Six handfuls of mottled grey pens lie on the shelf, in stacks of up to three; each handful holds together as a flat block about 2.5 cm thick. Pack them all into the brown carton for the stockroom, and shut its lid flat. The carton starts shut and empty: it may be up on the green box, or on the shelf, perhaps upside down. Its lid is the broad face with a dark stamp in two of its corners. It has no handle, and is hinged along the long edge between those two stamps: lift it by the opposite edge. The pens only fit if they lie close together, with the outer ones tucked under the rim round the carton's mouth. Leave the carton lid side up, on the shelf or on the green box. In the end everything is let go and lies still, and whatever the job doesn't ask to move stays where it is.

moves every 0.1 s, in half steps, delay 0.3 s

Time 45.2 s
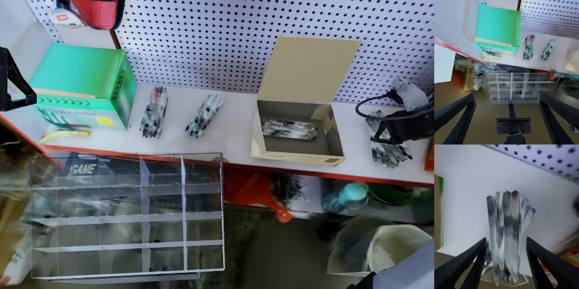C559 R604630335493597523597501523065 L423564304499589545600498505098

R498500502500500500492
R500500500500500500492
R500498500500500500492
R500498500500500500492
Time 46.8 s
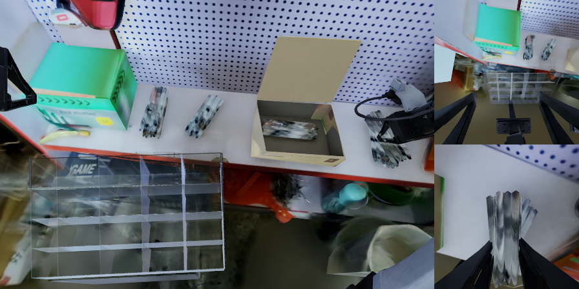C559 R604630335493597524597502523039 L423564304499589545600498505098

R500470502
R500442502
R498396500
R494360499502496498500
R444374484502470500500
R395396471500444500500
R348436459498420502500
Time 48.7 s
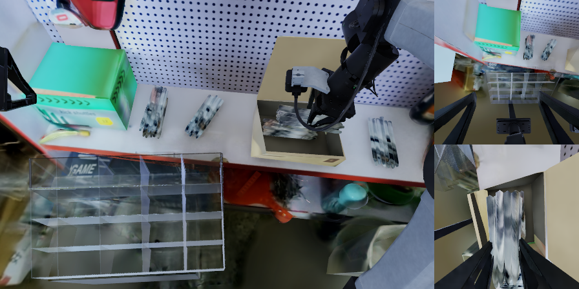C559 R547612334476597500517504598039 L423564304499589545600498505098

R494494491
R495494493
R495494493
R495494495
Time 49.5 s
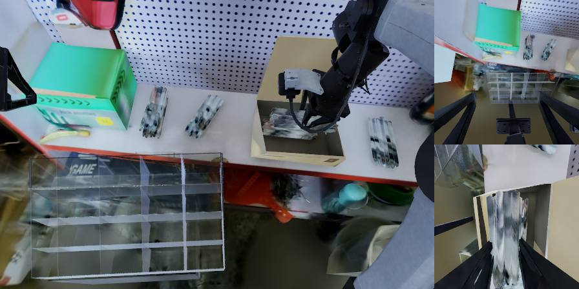C559 R545612334475597497509505599039 L423564304499589545600498505098

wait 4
R502520500
R502542498502498500500
R502566498
R502580500
R503582507
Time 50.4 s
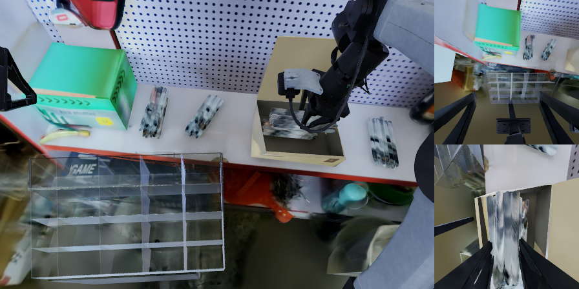C559 R544613333474597497509506599039 L423564304499589545600498505098

R502584512506498499500
R502578512
R502572510
R503562507
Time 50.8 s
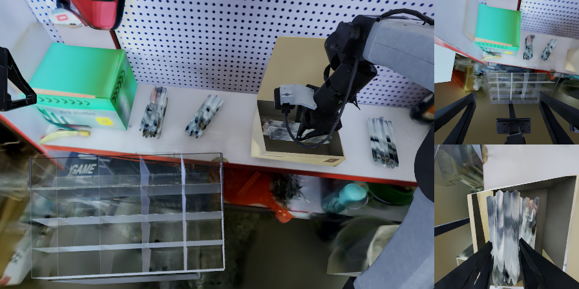C559 R544622332474597496509506599039 L423564304499589545600498505098

R503556506
R503546504
R502536502
R502532500500498500514
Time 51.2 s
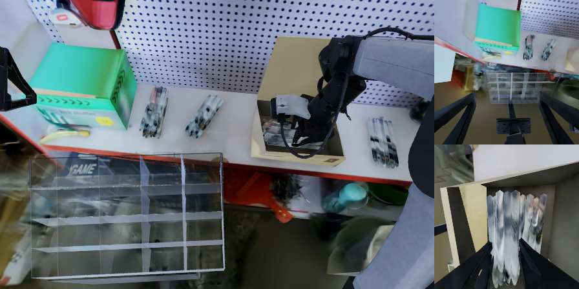C559 R544630333474597497508505600039 L423564304499589545600498505098

R502532500500498500505
R504532499
R504532497498500498495
R505532493
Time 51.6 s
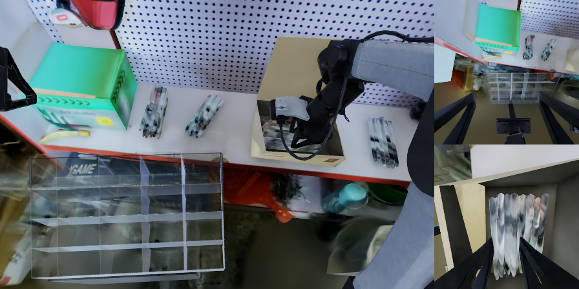C559 R544631333474597498508504600046 L423564304499589545600498505098

R504530491
R504530491
R504528501495500497518
R506526509495500497518
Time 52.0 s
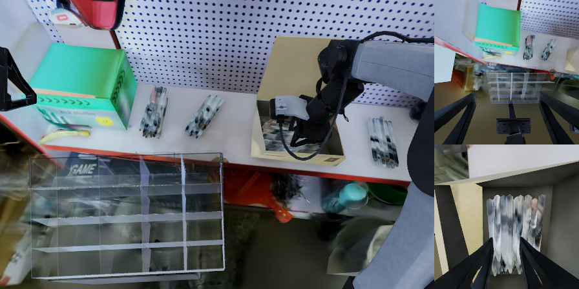C559 R544631334474596499508503600044 L423564304499589545600498505098

R506528511495500497511
R508528513
R508512509509500494500
R509498506521500494500
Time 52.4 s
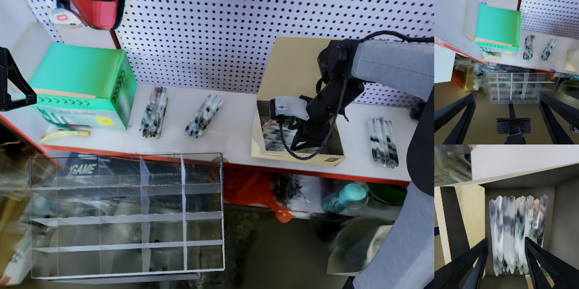C559 R544631334473596498507504600061 L423564304499589545600498505098

R509488504527502493500
R508476509531502492500
R508474511523502494500
R508474509515502493500
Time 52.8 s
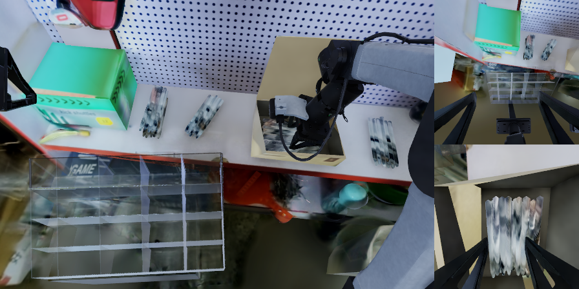C559 R543631334473596503507499600061 L423564304499589545600498505098

R509480515509502494495
R510486519507502495495
R509486525505502495492
R510486531505502495492
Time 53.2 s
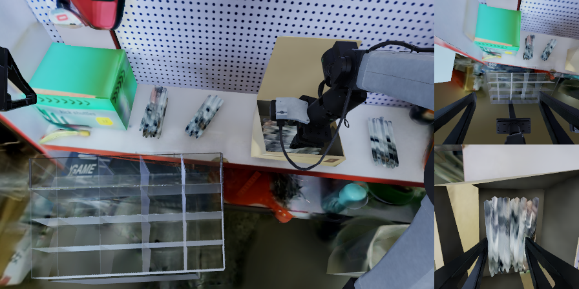C559 R544630335473596511507490599061 L423564304499589545600498505098

R511490535505502495492
R509496527501502494492
R509498517499502494492
R510496510499502494492
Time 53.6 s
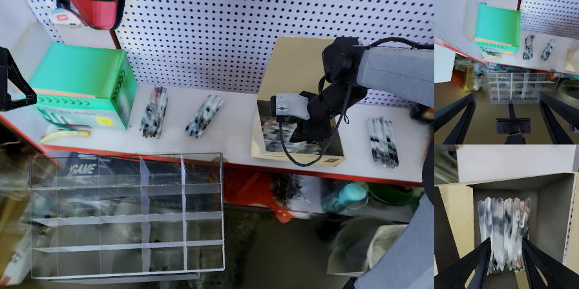C559 R544629338474595514507488599050 L423564304499589545600498505098

R509496502499502494492
R508496500499502494492
R508496500499502496492
R508496500499502496492
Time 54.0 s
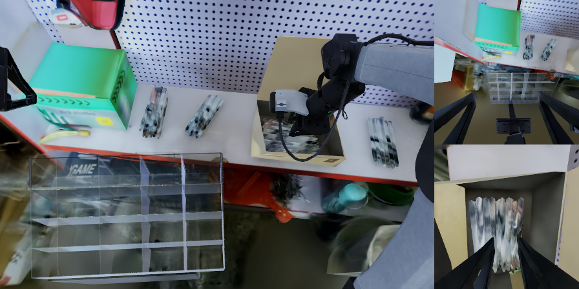C559 R544629341474595514507487599039 L423564304499589545600498505098

R506496501499502496492
R506496501499502496492
R504496501500500498492
R502498502500500500492
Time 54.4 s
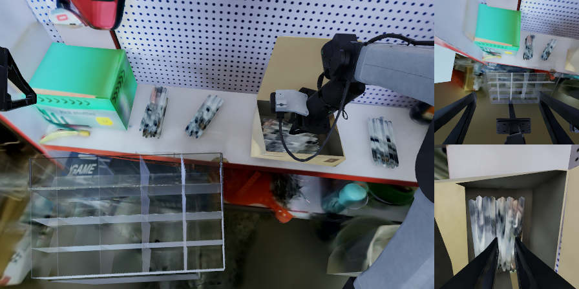C559 R544629340475596514507487599027 L423564304499589545600498505098

R500498500500500500492
R500500500500500500493
R500500500500500500494
R500500500500500500495
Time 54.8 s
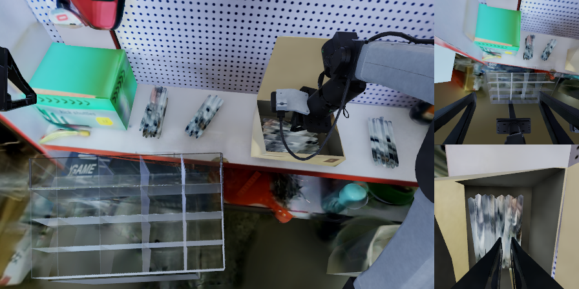C559 R545629341476596514507487599015 L423564304499589545600498505098

R500500500500500500495
hold
hold
hold
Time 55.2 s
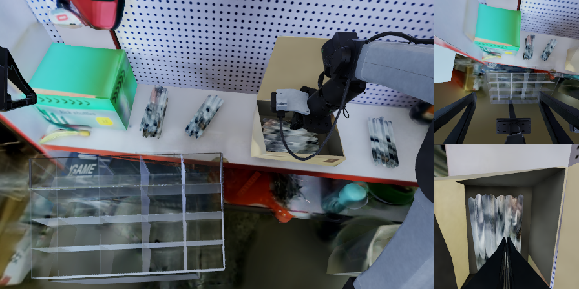C559 R545629341476596514507487599002 L423564304499589545600498505098

R500514500
R500528500
R500540500
R500550498
R499540496
R499534496
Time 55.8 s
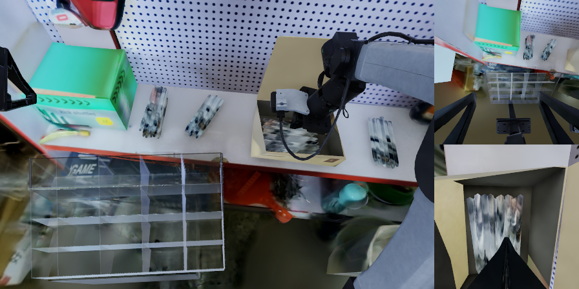C559 R545629341476596514507487599000 L423564304499589545600498505098

R499534494
R499532494
R500532490496500501513
R499532486494500501513
R498532480492500501523
R498532468486500501514
